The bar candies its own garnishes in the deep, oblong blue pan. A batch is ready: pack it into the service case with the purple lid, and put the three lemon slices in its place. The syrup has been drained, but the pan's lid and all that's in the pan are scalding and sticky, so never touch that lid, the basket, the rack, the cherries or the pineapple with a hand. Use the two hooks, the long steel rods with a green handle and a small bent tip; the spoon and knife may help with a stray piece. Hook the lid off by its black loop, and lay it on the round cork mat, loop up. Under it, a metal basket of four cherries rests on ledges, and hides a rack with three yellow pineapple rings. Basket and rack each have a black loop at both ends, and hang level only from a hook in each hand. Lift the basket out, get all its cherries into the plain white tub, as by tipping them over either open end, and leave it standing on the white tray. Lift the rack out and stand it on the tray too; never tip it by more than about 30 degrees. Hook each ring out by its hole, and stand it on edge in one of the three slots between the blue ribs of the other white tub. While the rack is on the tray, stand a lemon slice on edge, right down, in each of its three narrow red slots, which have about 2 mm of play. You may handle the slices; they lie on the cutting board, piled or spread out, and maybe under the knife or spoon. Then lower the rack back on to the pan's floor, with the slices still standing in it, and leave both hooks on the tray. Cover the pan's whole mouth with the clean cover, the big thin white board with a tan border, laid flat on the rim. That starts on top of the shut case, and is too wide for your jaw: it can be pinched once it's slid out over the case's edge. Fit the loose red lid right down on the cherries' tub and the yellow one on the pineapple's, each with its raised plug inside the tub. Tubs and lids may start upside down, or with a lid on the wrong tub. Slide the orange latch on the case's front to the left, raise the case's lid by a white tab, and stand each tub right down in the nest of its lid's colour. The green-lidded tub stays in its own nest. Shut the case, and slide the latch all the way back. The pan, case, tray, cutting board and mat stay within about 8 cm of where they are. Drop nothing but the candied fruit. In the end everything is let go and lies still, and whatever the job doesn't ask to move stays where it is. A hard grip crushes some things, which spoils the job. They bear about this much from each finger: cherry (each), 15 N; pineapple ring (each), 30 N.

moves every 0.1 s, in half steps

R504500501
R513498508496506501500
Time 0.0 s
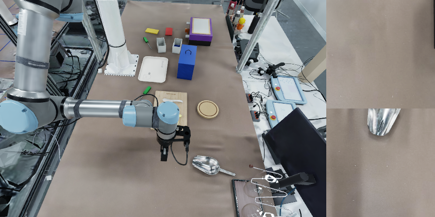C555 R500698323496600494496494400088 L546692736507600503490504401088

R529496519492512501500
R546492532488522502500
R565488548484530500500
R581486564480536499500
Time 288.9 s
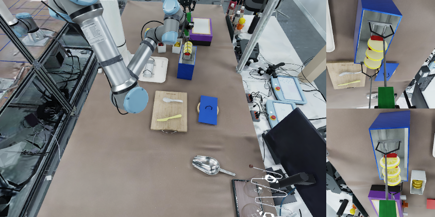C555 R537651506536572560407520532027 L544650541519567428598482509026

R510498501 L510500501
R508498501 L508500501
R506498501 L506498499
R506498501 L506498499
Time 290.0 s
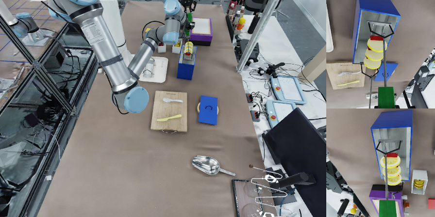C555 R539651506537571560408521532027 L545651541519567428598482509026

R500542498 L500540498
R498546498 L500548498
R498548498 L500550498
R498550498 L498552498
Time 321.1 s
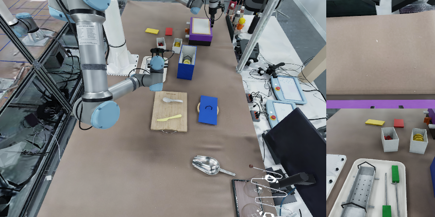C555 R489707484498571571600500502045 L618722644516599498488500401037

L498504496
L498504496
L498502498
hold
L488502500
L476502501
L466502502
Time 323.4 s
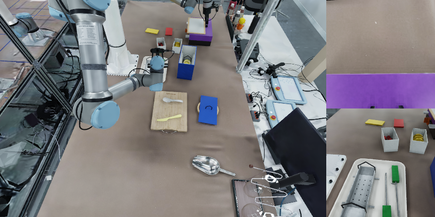C555 R489707484498571571600500502045 L605722645516599498488500401037

L488502502
L488500502
L488500502
L488500502
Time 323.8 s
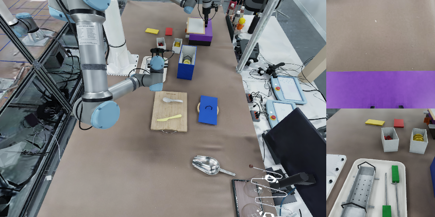C555 R489707484498571571600500502045 L604722645516599498488500401037

L488502502
L488502502
L488502502
L490502501
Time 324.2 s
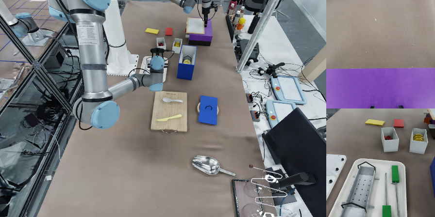C555 R489707484498571571600500502045 L603722645516599498488500401037

L490502501
L490502501
L488502503
L490502503
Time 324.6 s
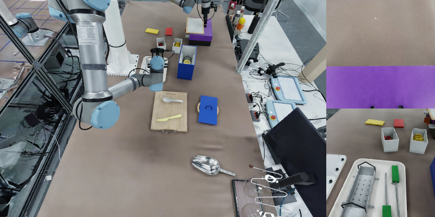C555 R489707484498571571600500502045 L602722646516599498488500401037

L492502503
L494502501
hold
hold
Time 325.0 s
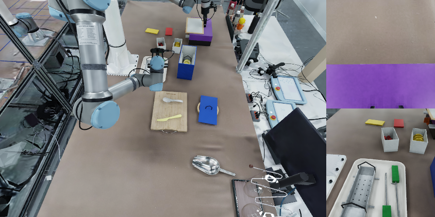C555 R489707484498571571600500502045 L601722646516599498488500401037

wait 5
L508492499
L514486498
L516484498
L516480498
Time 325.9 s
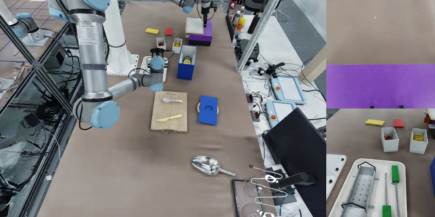C555 R489707484498571571600500502045 L601722645516599498488500401037

L510456503
L505434505502500498500
L486408518509500495500
L470392530519502492500
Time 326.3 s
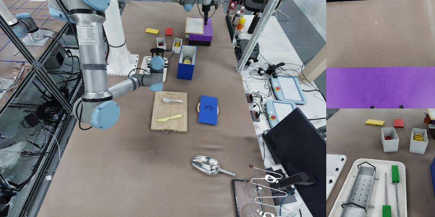C555 R489707484498571571600500502045 L602715646517599500488502401037

L472414530517502492500
L477438523513502494500
L486462516509500495500
L493480509
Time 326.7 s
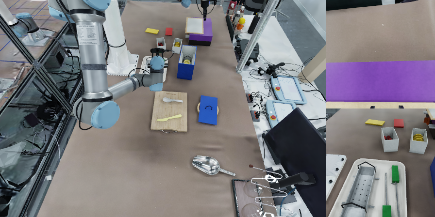C555 R489707484498571571600500502045 L599707648519598505487508401037

L499488506
L501494504
L500496502
hold
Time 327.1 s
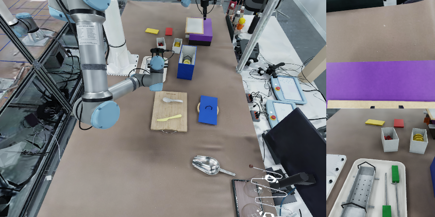C555 R489707484498571571600500502045 L598706649520598507487509401037

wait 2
L503500506
L506504519506500499500
L511508543514502496500
L515512573523502493500
L519516606535504490500
L523516636545504486500
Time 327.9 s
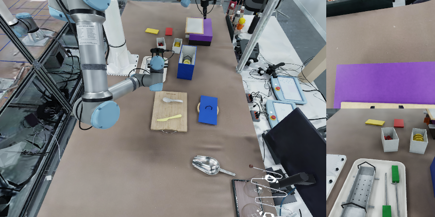C555 R489707484498571571600500502045 L600707656523596515487518402037

L523514662555506487500
L524506687565508486500
L520496705575510487500
L516480720583512487500
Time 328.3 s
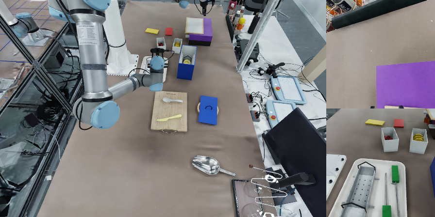C555 R489707484498571571600500502045 L603708678530588538486543411037

L509462729592514490500
L503444731598516494500
L497424728605516499500
L491404719607516503500
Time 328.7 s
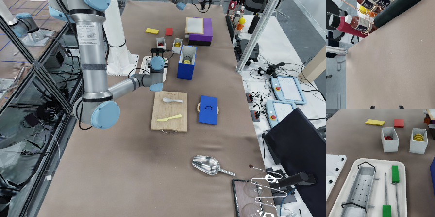C555 R489707484498571571600500502045 L604702706536565567484575436037

L485388703612516506500
L481372682614516510500
L480362658615516514500
L478356630613516516500
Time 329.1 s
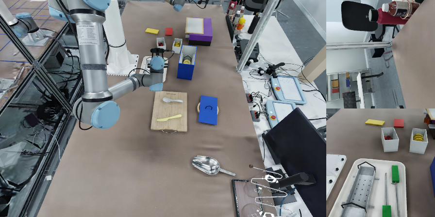C555 R489707484498571571600500502045 L602687729540530587478595478037

L479354603611514520500
L480358577609512520500
L480366553605512521500
L482376531600510522500
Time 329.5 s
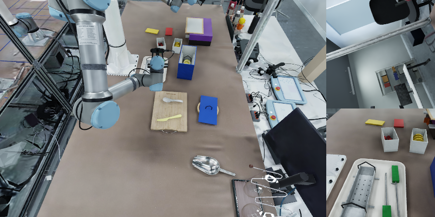C555 R489707484498571571600500502045 L599670740544492589470593523037

L485390512591510521500
L488406498583508520500
L491422489573506517500
L492438485562504514500
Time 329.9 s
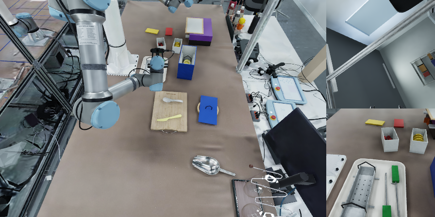C555 R489707484498571571600500502045 L598657741549465580465576555037

L494452485550504512500
L496468486535502508500
L497480490523502505500
L499490494513500504500
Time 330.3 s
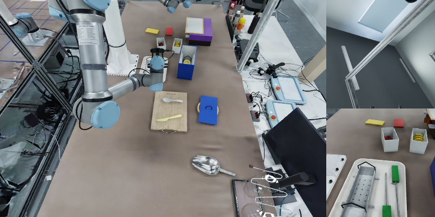C555 R489707484498571571600500502045 L597652739551454572463565567037

L500496498506500503500
hold
hold
hold
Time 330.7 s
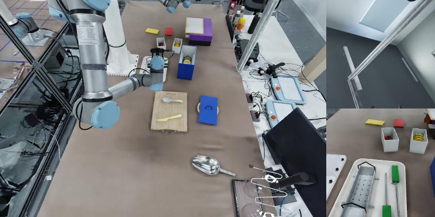C555 R489707484498571571600500502045 L597652739552453572463563568037

hold
hold
L500500500502500500500
L499494496508500501500
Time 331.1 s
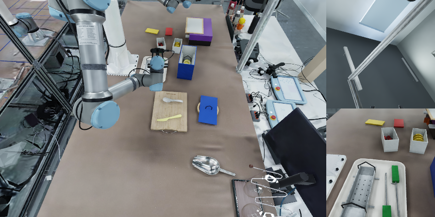C555 R489707484498571571600500502045 L597652739552453571463563568037

L497486490517502504500
L496478482529502506500
L495468472541504509500
L495464460554504511500
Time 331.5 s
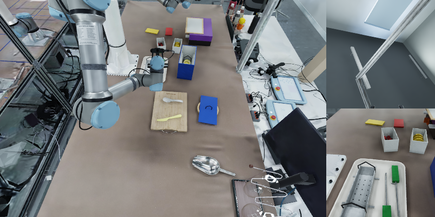C555 R489707484498571571600500502045 L597649737554447566462554575037

L493462446567504516500
L491464433577506517500
L489470417587506519500
L487482401595508520500
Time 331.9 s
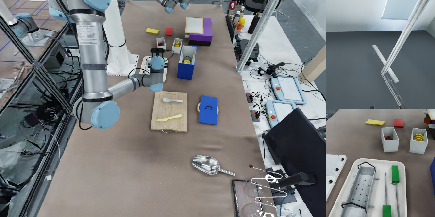C555 R489707484498571571600500502045 L596645729559434546461526588037

L483498385601510521500
L480518374608512523500
L475540364612514522500
L468566359616516522500
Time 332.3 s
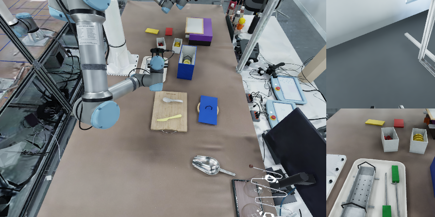C555 R489707484498571571600500502045 L594645715567427511465482592037

L458590356615518520500
L448616361615522520500
L435638369615524518500
L424656379613528516500
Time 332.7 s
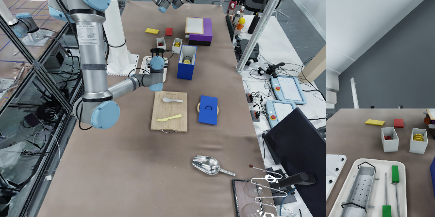C555 R489707484498571571600500502045 L588657697572437471475438574037

L412670392609530516500
L402678408603532515500
L392680427595534514500
L388678444588534513500
